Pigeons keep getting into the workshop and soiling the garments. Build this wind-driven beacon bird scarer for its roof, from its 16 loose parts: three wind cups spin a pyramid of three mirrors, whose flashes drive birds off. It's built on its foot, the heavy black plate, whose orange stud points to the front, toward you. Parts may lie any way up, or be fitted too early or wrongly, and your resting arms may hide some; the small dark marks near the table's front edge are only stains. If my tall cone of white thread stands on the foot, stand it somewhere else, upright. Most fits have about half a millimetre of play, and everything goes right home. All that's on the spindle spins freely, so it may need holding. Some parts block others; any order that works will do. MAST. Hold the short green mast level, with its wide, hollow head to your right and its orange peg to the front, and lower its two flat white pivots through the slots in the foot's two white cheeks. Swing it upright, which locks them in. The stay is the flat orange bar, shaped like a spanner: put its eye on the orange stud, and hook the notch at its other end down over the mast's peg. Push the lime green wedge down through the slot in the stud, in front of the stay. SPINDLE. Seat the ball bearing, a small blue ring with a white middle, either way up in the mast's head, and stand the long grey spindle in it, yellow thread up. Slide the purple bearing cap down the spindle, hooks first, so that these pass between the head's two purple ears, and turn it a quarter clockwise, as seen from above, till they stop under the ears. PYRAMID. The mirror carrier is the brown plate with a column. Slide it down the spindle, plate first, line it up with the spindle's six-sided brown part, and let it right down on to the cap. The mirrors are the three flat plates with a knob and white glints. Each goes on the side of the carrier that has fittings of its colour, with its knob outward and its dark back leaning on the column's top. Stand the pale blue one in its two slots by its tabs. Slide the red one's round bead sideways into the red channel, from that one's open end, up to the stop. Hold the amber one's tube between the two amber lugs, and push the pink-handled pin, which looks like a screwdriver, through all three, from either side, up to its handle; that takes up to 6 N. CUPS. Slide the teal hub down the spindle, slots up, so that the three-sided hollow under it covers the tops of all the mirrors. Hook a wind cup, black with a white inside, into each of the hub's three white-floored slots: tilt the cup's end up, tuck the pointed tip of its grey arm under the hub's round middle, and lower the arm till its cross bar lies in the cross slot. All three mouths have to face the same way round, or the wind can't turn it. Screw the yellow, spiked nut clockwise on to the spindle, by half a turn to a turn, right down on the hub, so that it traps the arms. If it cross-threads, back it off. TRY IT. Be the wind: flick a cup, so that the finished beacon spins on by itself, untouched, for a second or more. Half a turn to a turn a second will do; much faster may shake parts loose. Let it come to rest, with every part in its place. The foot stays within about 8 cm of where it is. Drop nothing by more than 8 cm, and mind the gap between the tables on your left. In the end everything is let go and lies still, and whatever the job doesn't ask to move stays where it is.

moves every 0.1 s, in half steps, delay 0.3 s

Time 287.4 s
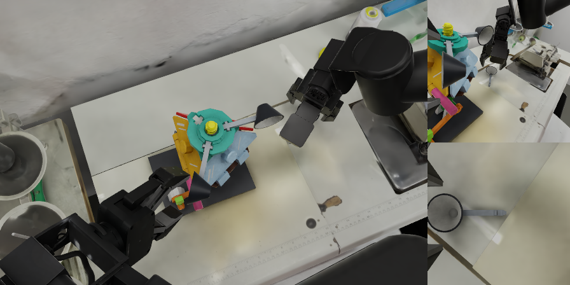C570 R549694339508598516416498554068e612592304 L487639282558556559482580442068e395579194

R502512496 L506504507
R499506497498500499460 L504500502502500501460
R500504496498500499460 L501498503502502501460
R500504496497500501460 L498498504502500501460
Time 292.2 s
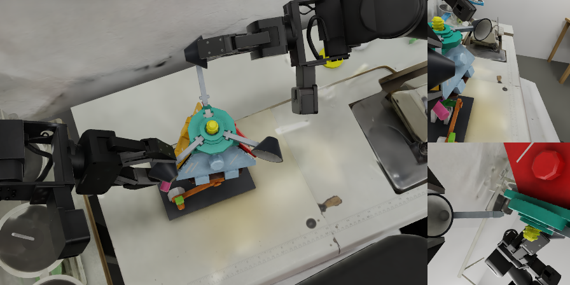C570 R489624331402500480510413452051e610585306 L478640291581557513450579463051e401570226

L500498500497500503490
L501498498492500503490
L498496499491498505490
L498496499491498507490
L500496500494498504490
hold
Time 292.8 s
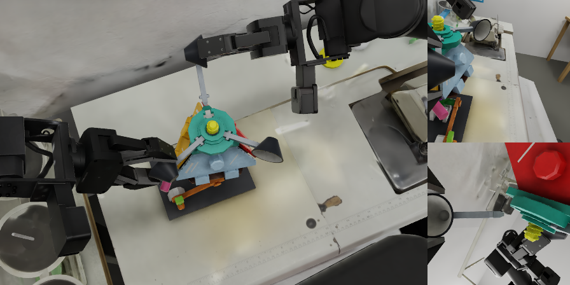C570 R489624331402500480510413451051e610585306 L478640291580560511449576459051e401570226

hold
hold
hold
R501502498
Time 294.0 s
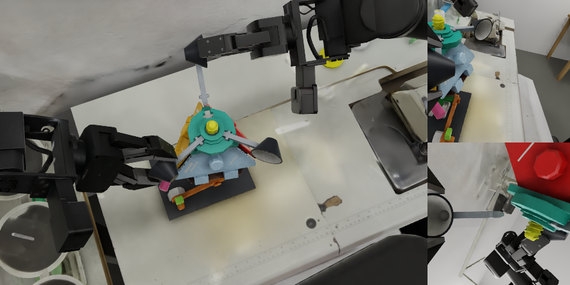C570 R489624331402499480511413453051e610586307 L478639291578561510448574457051e402568227

R502510496
R502510496496500500490
R502510496
R502512494
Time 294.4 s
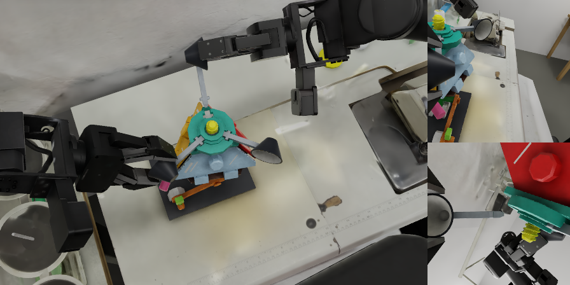C570 R489625331402499479511412454051e609586307 L478639291578561510448574457051e402568227

R502510494
R502510494496498500490
R502510494
R502512496
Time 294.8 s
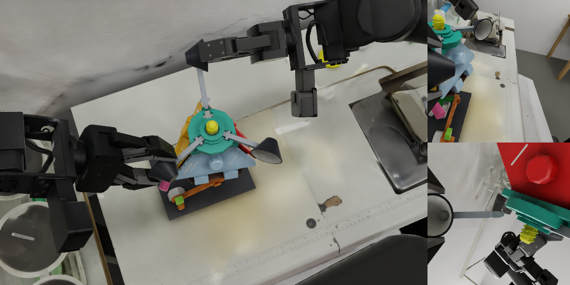C570 R489626330402498479511412455051e609587307 L478639291578561510448574457051e402568227

R502510496
R502510496
R502510494
R503508493
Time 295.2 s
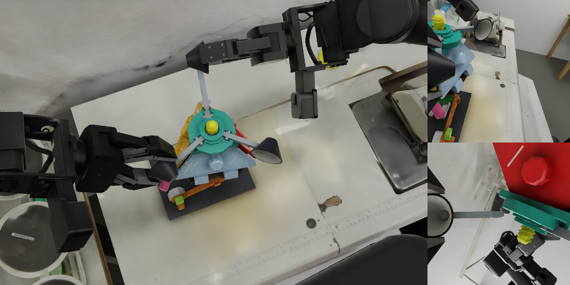C570 R490627330402497479512411456051e609587307 L478639291578561510448574457051e402568227

R501508492
R503508493
R503508493
R503508493
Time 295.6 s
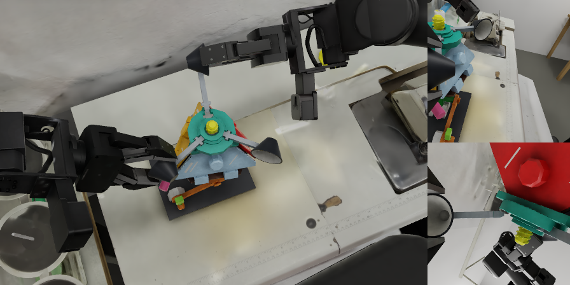C570 R490627329402497479512411456051e609587307 L478639291578561510448574457051e402568227

R501508492
R502510490
R504508491
R503508493
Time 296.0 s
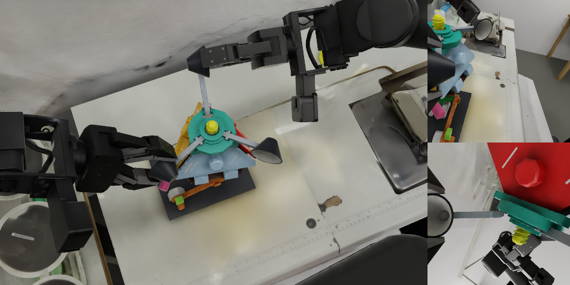C570 R490628329402497479512411456051e609587306 L478639291578561510448574457051e402568227

R503508493
R501510492
R501510492
R501508492
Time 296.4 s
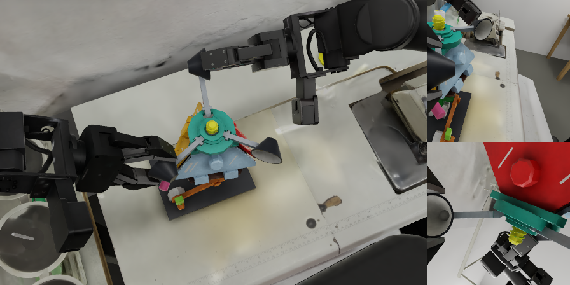C570 R490628328402497479512411456051e610588306 L478639291578561510448574457051e402568227

R504508491
R503508493
R503508493
R501508492
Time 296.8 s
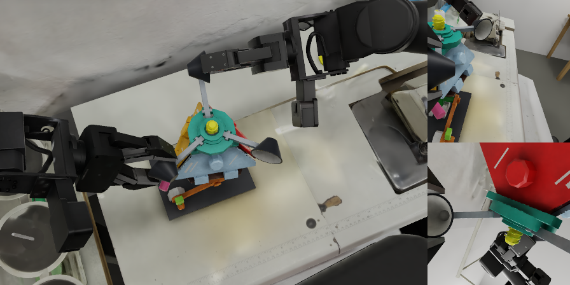C570 R490629327402497479512411456051e610588306 L478639291578561510448574457051e402568227

R503508493
R502508494
R502506496
R502506496
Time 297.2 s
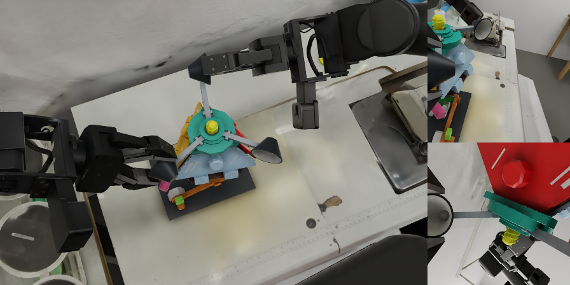C570 R490629326402497479512411456051e610588306 L478639291578561510448574457051e402568227

R502506496
R502504496
R501504498
R501504498
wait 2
R500504500496500498490
R500506500492500499490
R500506500492500499490
R499506502492498499490
R499506502492498499490
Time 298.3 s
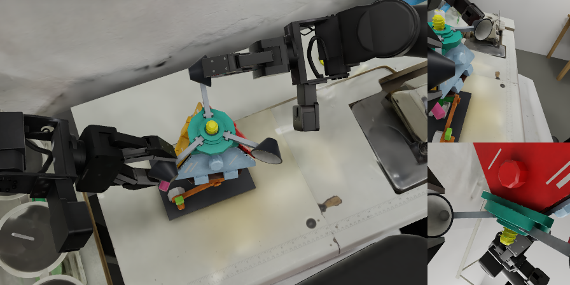C570 R491630326402497479511410459051e610588306 L478639291578561510448574457051e402568227

R499506502493500497490
R499506502493500497490
R499506502494498499490
R499506502494498499490
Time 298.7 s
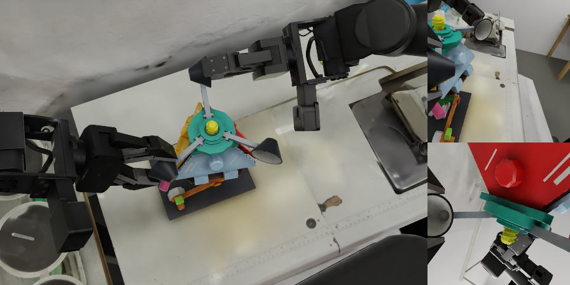C570 R491631326402497479510407464051e609588306 L478639290578561510448574457051e402568227

R499506502493500497490
R499506502493500497490
R499506502492500499490
R499506502494500499490
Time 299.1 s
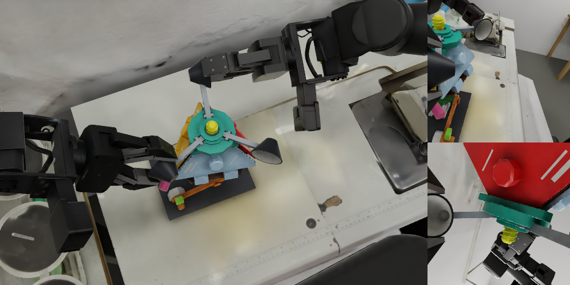C570 R490632327402497479510406468051e608589307 L478639290578561510448574457051e402568227

R499506502494500498490
R499506502493500497490
R499506502493500497490
R499506502492498499490
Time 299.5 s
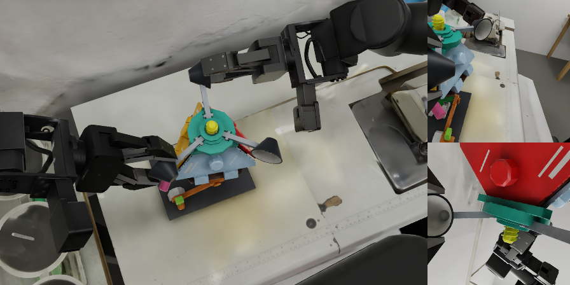C570 R490633327402497479509404473051e607589307 L478639290578561510448574457051e402568227

R499506502492498499490
R499506502493500497490
R499506502494500498490
R499504502494500499490
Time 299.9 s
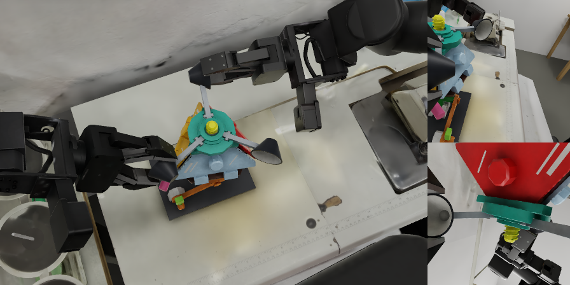C570 R490634327402497479508403479051e606589308 L478639290578561510448574457051e402568227

R499506502492500499490
R499506502492500499490
R499504502494500498490
R500504500494500498490
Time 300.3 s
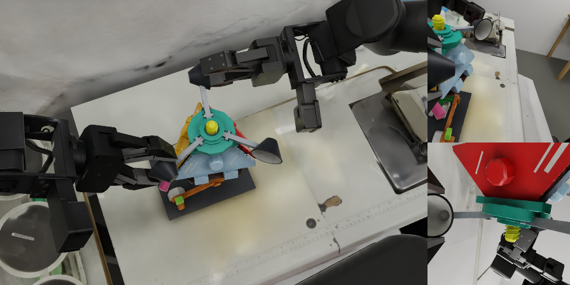C570 R490635327402497479507402483051e605590308 L478639291578561510448574457051e402568227

R499506502492500499490
R499506502492500499490
R499506502493500497490
R499504502494498498490
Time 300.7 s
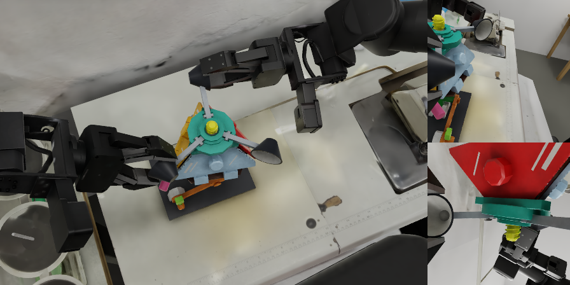C570 R490636327402497479506401488051e604590309 L478639291578561510448574457051e402568227

R497504501494498499490
R499506502492500499490
R499506502492500499490
R499504502494500498490
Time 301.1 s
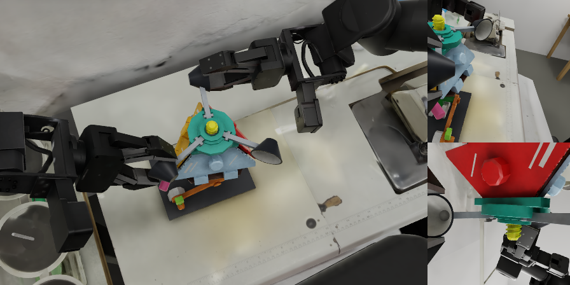C570 R490637327402497478505400493051e603591309 L478639291578561510448574457051e402568227

R499504502494500498490
R499504502494500499490
hold
hold
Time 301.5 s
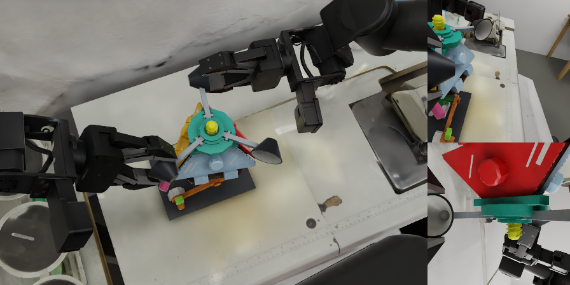C570 R490638327402497478503400498051e602591309 L478639291578561510448574457051e402568227

hold
hold
hold
R500500500500500500514
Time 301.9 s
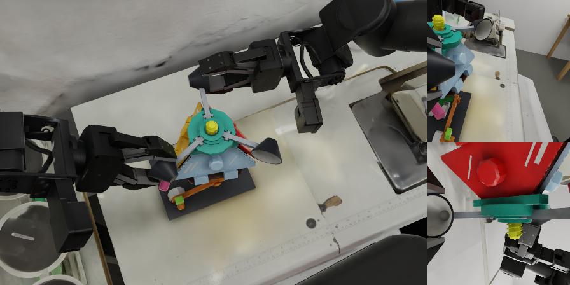C570 R490638327402497478503400499051e602591310 L478639291578561510448574457051e402568227

R500500500500500500514
R500500500500500500512
R499496502
R499496502
R499496502
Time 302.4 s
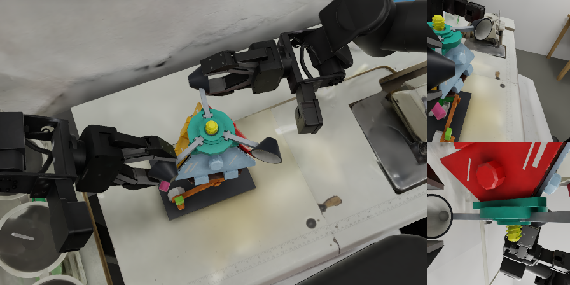C570 R490639327402497478503400499063e602591310 L478639291578561510448574457051e402568227

R499496502
R517496505
R537498510
R560504517501500498500
R568506519502500496500
R574524536519488482500
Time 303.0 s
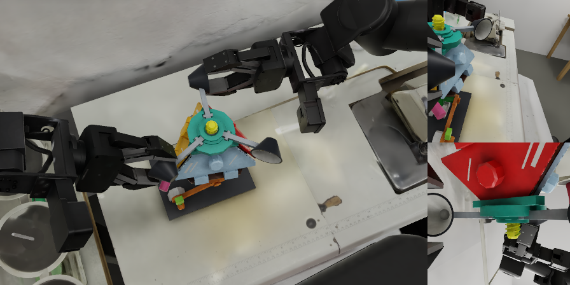C570 R493638328403497478504400499063e603591309 L478639291578561510448574457051e402568227

R577544549535474469500
R573544564545472467500
R573548564546470465500
R573548562544468463500
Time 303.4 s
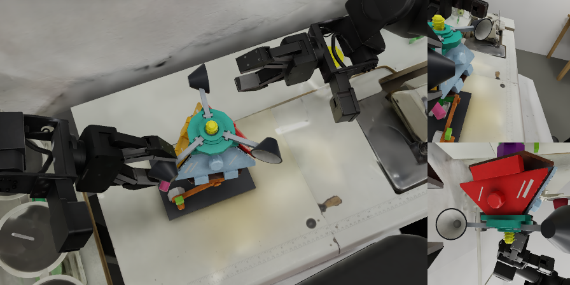C570 R509644333406512468492401486063e604587309 L478639291578561510448574457051e402568227

R574548560544468463500
R574550560544466463495
R577552559544466463495
R575550559544468463494
